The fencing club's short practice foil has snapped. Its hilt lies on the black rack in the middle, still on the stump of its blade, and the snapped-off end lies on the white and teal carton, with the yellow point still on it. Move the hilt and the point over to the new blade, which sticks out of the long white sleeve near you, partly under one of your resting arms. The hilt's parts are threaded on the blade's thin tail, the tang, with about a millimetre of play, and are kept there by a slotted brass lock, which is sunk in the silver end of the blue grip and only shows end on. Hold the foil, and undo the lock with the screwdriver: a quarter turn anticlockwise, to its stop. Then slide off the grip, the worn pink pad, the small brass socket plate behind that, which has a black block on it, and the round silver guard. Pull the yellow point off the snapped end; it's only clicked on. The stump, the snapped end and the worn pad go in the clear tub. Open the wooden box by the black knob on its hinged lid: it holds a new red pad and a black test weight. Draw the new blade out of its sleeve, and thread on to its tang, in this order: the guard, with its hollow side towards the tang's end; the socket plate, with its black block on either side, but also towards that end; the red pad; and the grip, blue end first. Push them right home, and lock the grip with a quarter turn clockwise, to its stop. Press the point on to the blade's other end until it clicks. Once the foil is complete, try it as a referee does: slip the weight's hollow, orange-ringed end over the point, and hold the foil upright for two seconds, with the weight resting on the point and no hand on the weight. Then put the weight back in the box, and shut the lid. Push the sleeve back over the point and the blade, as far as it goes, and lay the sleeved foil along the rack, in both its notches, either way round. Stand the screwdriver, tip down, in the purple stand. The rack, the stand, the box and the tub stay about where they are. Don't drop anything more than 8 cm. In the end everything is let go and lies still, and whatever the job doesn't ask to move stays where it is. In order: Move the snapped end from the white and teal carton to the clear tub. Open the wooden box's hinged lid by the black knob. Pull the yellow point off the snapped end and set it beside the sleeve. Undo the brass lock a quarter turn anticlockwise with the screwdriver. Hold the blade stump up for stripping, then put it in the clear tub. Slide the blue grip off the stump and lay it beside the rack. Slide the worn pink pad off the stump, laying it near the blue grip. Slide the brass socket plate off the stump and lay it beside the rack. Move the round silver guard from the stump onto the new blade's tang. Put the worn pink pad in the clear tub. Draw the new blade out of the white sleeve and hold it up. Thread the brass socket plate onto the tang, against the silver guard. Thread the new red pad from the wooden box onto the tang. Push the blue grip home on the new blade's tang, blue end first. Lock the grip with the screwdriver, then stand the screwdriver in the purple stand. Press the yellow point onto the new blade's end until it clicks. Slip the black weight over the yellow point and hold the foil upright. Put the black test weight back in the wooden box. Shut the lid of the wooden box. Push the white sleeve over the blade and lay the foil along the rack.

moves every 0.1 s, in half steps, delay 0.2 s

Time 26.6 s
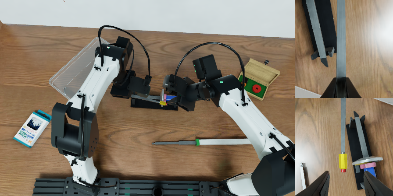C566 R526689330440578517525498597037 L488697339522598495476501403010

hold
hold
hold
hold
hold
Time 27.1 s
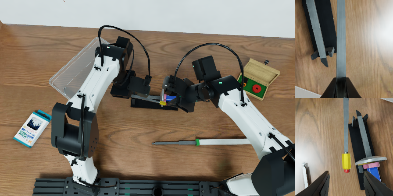C566 R526690329440578516525499597037 L488697339522598495476501403010

R494514502502500502500
R486532505502500504500
R482548501500500504500
R480556501498500504500
R484554501
R488552501492502498500
R492534500494502498500
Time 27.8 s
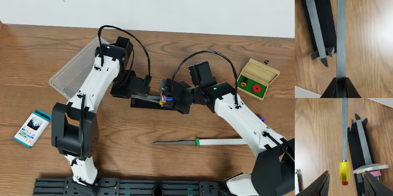C566 R523696330437575519524495597037 L488697339522598495476501403010

R498522500
R502514502
R502512502
R502510502
R502510502
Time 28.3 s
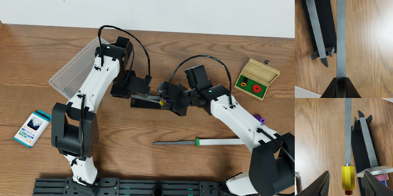C566 R521700330437575518524497597037 L488697339522598495476501403010

R502510502498500498463
R502508502498500498463
R502504502498500498485
R502502502500500498488
R502502502500500498488
R502502502500500498488
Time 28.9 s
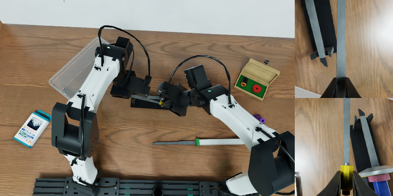C566 R521701330437576517524498597013 L488697338521598495476500403010

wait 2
R512494503502502500490 L492498502
R520488505 L484498505500498500491
R522486503504502500490 L484498505
R526486503 L480498507
R528488503506502500490 L478498507
R526488501506502502490 L480498507
R520488499508500502490 L488498505
R516490493506498502490 L492498502
R513490489506496502490 L492498500
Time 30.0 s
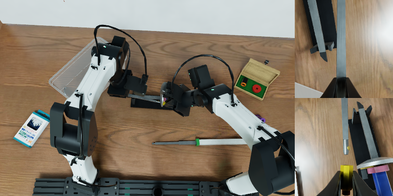C566 R525702330438577516526500597013 L485697339521598495478500403010

R513490489506496502490 L492498500500504500491
R512486491506498504490 L494498500
R508482496506498504490 L496496500
R506478498506498504490 L496498502
R506478498508498506490 L496498502
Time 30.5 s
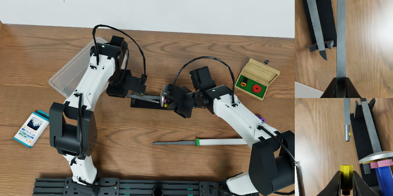C566 R526704328439578515525501597013 L484697339521598495477500403010

R504476500508498506490 L496498502
R504476500508500506490
R500478500508498506490
R500484500506498504490
R500492500
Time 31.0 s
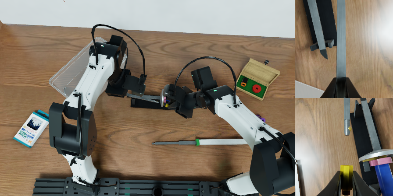C566 R527703328439577516525500597013 L484697340521598495476501403010

hold
hold
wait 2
R512504497 L484502509500492498491
R522510495 L469502520500486498491
R544518490498498498490 L450504533500474498491
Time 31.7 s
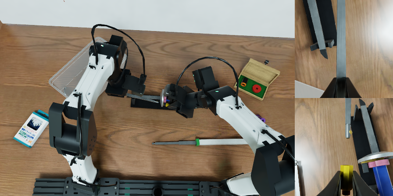C566 R527702328437576517524498597013 L483697340521598495476501403010

R555524485498494498490 L440504541500468498491
R549520486498492498490 L450504535500470498491
R551526481498490498490 L448502537500468498491
R555532479496488498490 L446502539500466496491
R555538477494490498490 L450502537500468496491
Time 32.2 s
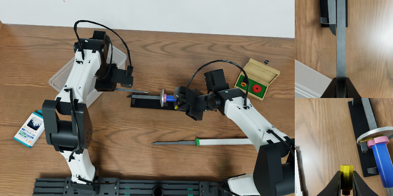C566 R537705326438577516525500597013 L472697346522598499492501400010

R557538477496488498490 L444504539498466496491
R563542475494488498490 L444504541500464496491
R555540477494488498490 L452504536500466496491
R555540479496486498490 L448504537498464496491
R559538479496486498490 L444502541500464496491
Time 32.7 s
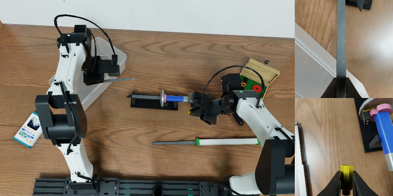C566 R551710323439578513522501597013 L459698355523597504513501401010

R553536483496488498490 L450502537500466496491
R555536487498488498490 L446504535498464496491
R560538489498488498490 L444504539498462496491
R556534493498488498490 L452506536500466496491
R542540490498488498490 L461534524496472496491
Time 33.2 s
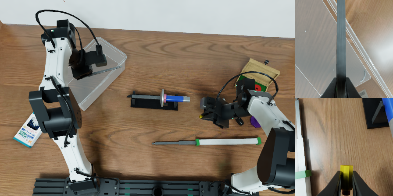C566 R563715320439578510519502598013 L447698363522597510534502406010

R529546489496488496490 L475560513494476494491
R523546485494490496490 L482568507492482494491
R519552483492492496490 L494582494492486494491
R515556485492494496490 L503594486490492497491
R511552485492496496490 L509586484490494497491
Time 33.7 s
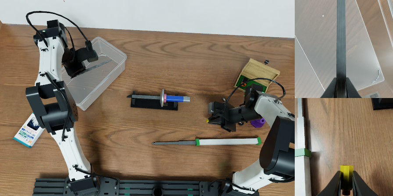C566 R570720318438578507515503599013 L438705368521597513548502412010

R507550484490496498490 L509580482490496497491
R505544484490498498490 L509570484492496496491
R503544486490498498490 L509564484492496496491
R501538486488498499490 L509558482492496496491
R501536486488498499490 L509552482492496496491
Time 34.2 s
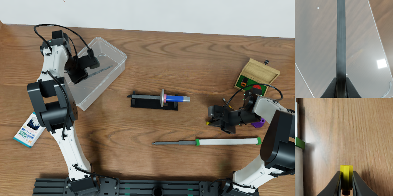C566 R572727317438578507514501599013 L438718368521597513550501413010

R501532486490498498490 L511544481492496496491
R503530488490498497490 L509540488494496496491
R503528488492500496490 L508536492
R503530490492500496490 L508536492496498498491
R503530488492500496490 L508536494
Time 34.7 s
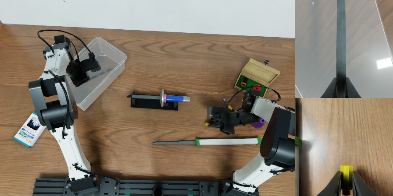C566 R572729318438578507513501599013 L438724369521597513550501413010

R503530488490500498490 L508534492498498498491
R501528486488500499490 L509530490
R501524486488500499490 L509526486494498496491
R501522486490498498490 L509522484494498496491
R501520488490498498490 L509522484494498496491
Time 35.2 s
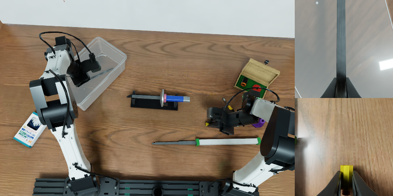C566 R572731318438578508513500599013 L437726370521597515550503413010

R501520488490500498490 L509520484494498496491
R502516490492500496490 L509520484494498496491
R502510494 L507516488494498496491
R500506496 L506510494
R500504498 L504506496
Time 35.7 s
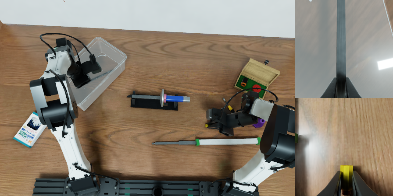C566 R572733317439579506513503599013 L438728369522597513550501413010

L504502498
hold
hold
hold
R500498500500500502520 L500500500500500502521
